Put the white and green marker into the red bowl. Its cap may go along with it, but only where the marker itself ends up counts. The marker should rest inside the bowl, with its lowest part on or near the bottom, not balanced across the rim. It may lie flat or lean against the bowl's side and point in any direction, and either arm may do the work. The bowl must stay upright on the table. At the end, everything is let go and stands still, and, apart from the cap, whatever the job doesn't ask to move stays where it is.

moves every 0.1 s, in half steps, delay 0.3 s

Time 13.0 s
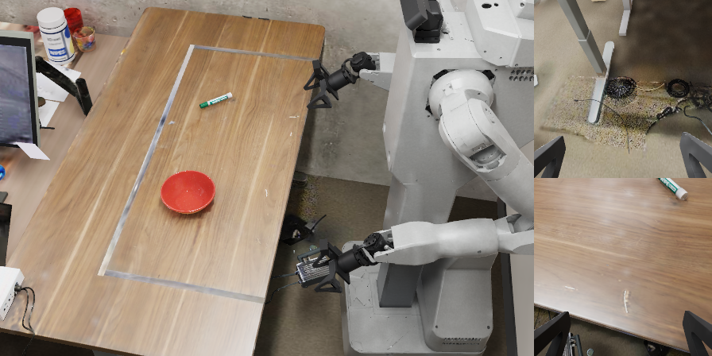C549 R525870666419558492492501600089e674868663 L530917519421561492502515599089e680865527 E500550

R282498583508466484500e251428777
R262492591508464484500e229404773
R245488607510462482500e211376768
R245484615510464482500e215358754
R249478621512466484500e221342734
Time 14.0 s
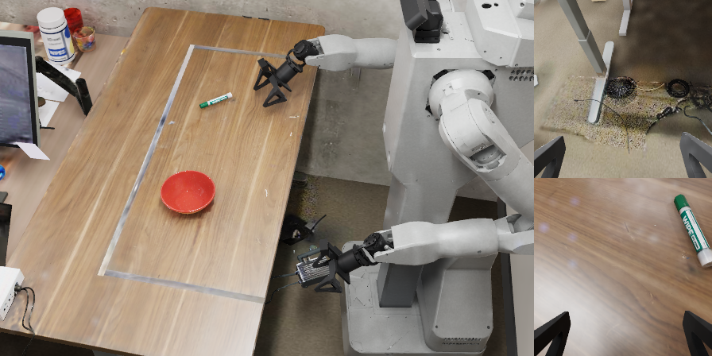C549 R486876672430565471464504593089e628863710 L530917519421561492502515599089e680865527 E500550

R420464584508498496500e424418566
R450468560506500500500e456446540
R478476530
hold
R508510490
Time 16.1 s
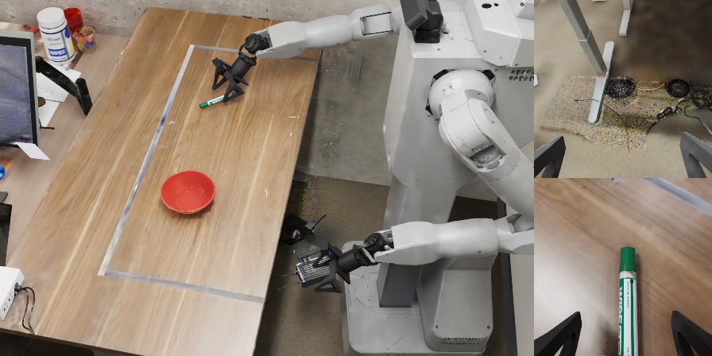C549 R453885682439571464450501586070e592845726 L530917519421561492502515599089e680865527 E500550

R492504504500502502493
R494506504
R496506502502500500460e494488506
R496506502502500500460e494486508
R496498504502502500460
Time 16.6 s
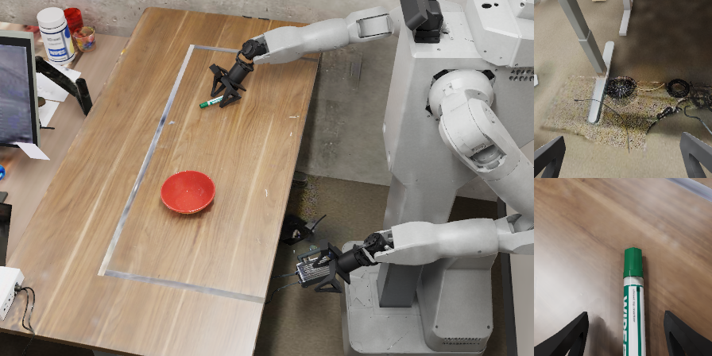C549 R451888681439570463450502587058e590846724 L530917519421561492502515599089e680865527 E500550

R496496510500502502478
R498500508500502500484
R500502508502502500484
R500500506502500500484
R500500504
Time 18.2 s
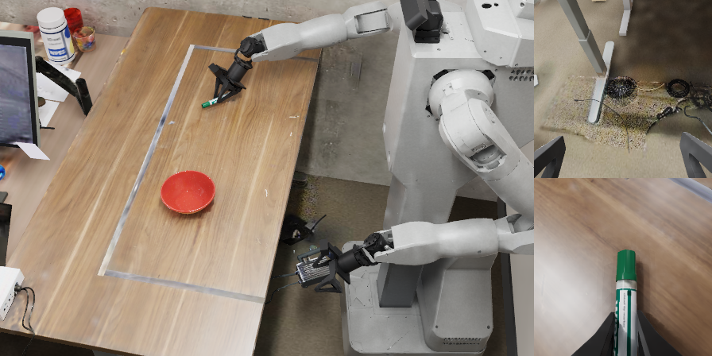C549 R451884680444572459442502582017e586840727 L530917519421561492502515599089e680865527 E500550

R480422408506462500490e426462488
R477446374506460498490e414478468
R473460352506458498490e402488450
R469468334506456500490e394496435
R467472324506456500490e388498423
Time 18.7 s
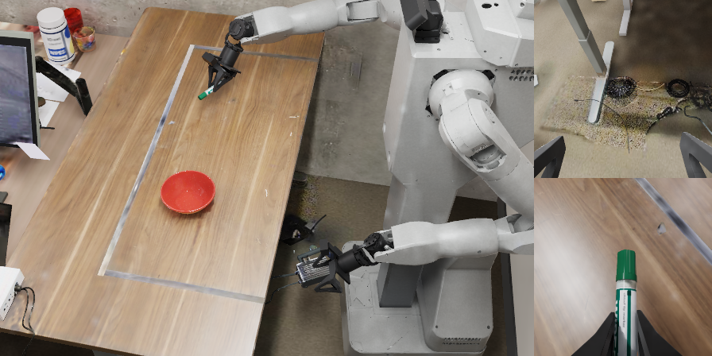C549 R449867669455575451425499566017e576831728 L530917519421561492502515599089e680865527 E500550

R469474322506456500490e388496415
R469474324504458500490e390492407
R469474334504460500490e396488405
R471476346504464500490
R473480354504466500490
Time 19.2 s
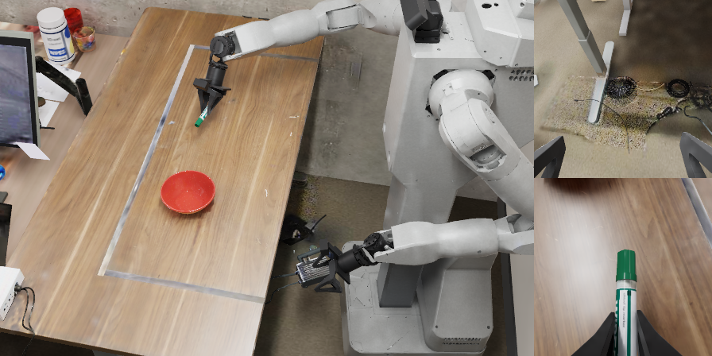C549 R445866637475579444408499540017e556831715 L530917519421561492502515599089e680865527 E500550

R475482356504466500490
R479484362504466498490
R479484368502468498490
R481482386502474500490
R488486402502478500490
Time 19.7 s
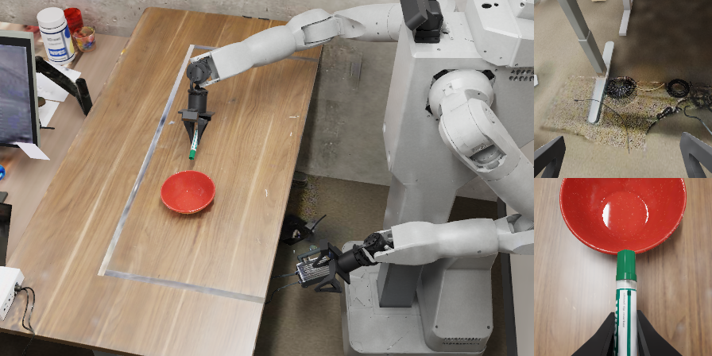C549 R439865600496582443400501508017e534827690 L530917519421561492502515599089e680865527 E500550

R494488426502482500490
R492492450502488500490
R496494476
R498494492
R502496498
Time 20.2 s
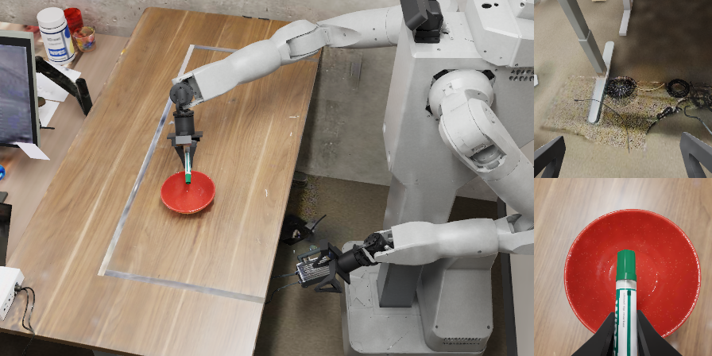C549 R437863579506583445400501491017e523823671 L530917518421561492502515599089e680865527 E500550

hold
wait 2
R498510492
R496522484
R496542474
R500554464
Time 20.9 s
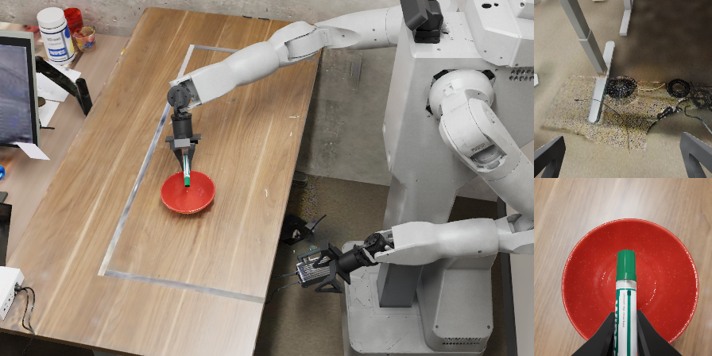C549 R436863577507583445401501489017e522822667 L530917518421561492501515599089e680865527 E500550

R504562468
R504562478
R500546490
R500534496
R500520498
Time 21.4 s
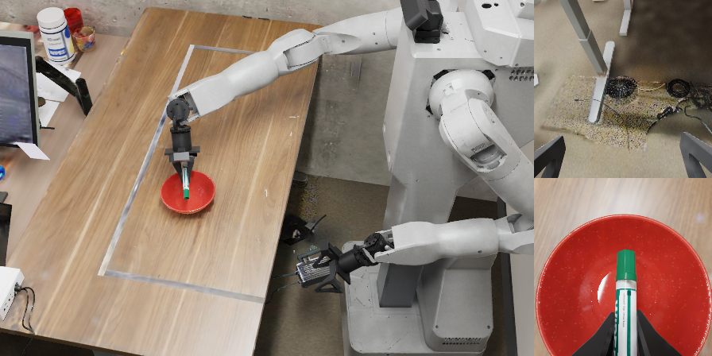C549 R435874573507583445401501488017e522825662 L530917518421561492501515599089e680865527 E500550

R500514498
R498510498
R498508498
R498506496500500502524
R500508496500500502525
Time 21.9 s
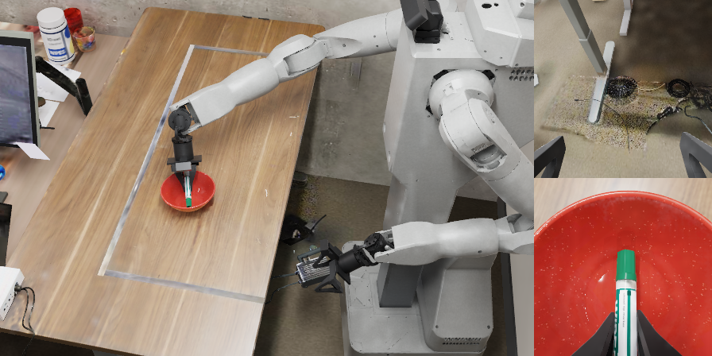C549 R436882573508584446401502488017e523828660 L530917518421561492501515599089e680865527 E500550

R500506498500500500521
hold
hold
R502498494
R502498494
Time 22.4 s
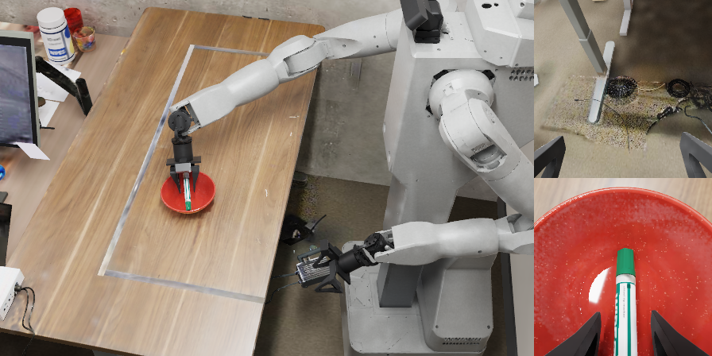C549 R435883573507584446401501489039e523828659 L530917518421561492501515599089e680865527 E500550

R502498496
hold
R500482504
R498466510
R496444522
R492422532
R488412538
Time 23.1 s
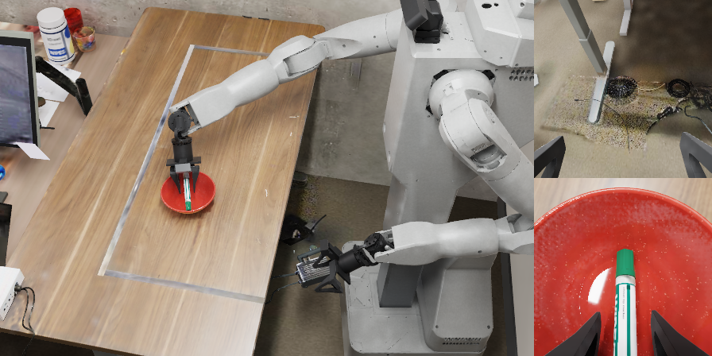C549 R436882572508584446401502488039e523827660 L530917518421561492501515599089e680865527 E500550

R488412538
R494432526
R496450518
R496472510
R500488506
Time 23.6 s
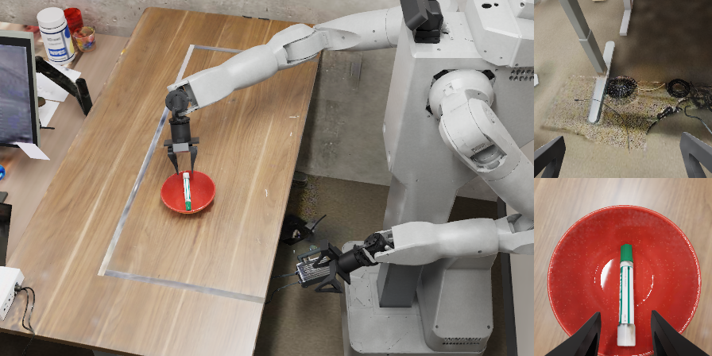C549 R434866579507584446401501488039e522822666 L530917518421561492501515599089e680865527 E500550

R502496502
hold
hold
hold
hold
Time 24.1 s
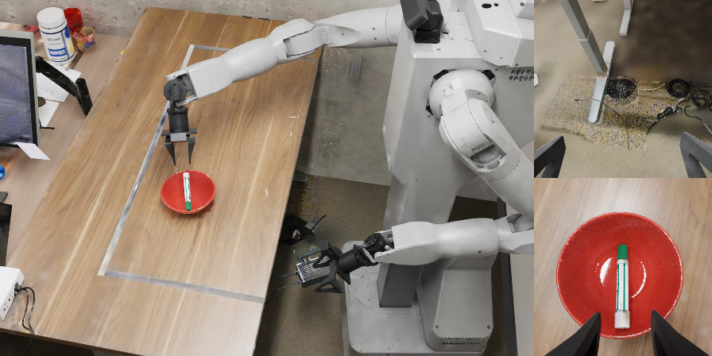C549 R433860580506584446401500489039e521820668 L530917518421561492501515599089e680865527 E500550

hold
hold
hold
hold
hold
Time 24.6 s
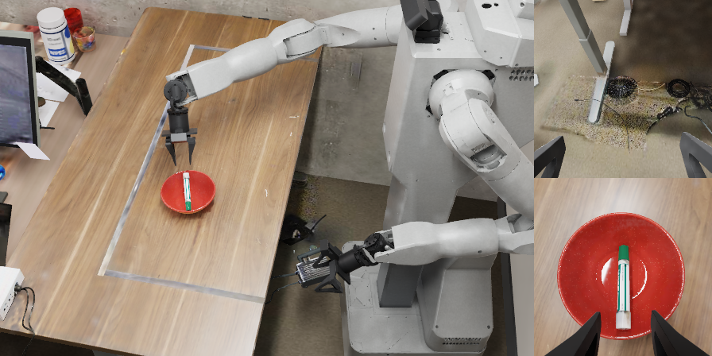C549 R434860580507584446401500489039e521820668 L530917518421561492501515599089e680865527 E500550

hold
hold
hold
hold
hold
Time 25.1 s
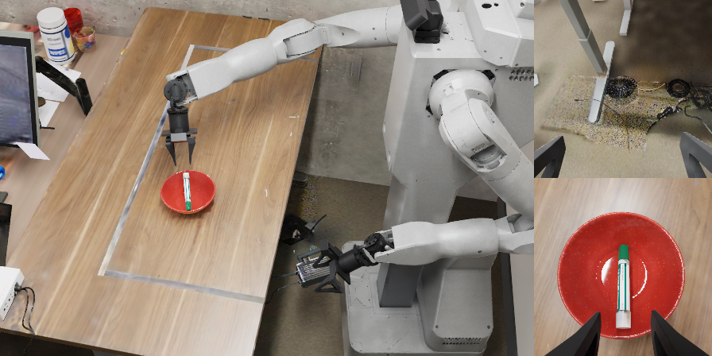C549 R434860580507584446401500489039e521820668 L530917518421561492501515599089e680865527 E500550

done
